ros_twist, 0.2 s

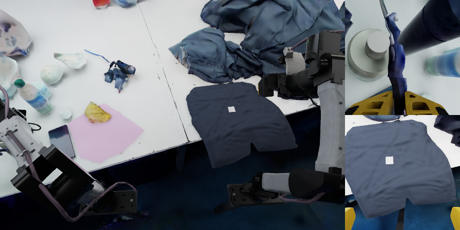R 276 -318 308, 45 2 -89, 0 -100 -2, 94. L 238 580 201, 32 55 -77, 93 -2 37, 9. Camera -105 46 849, 49 -3 -87, -5 -100 0

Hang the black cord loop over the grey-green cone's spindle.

right_twist: {linear: {x: 0.000, y: 0.000, z: 0.000}, angular: {x: 0.00, y: 0.00, z: 0.00}}
right_gripper: {position: 0.094}
left_twist: {linear: {x: 0.004, y: 0.001, z: -0.018}, angular: {x: 0.02, y: -0.02, z: -0.02}}
left_gripper: {position: 0.000}
